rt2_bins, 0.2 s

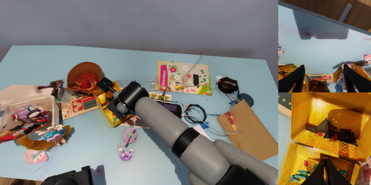R 536 123 28, 25 33 -91, 78 -63 -2, 6. L 287 215 100, 34 8 -94, -25 97 0, 58. Camera 277 49 597, 49 -2 -87, -2 -100 1

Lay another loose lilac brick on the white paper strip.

0 125 127 137 128 128 128 251 128 128 128 128 128 128 89
